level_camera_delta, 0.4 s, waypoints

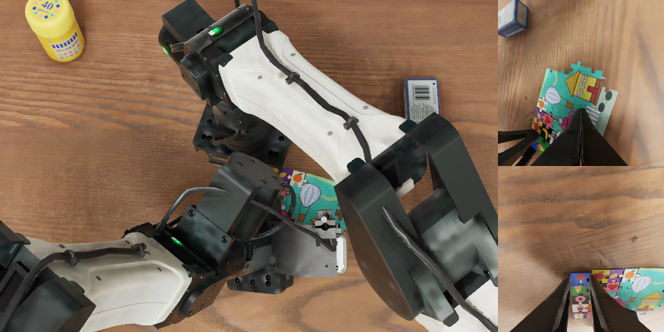R -41 835 365, 3 100 -3, 96 -3 -29, 21. L 5 834 278, 49 79 38, 0 44 -90, 0. Camera 850, -5 92 40, 100 5 0

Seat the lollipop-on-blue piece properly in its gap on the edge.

R499499502500501500494 L485522486494499507500
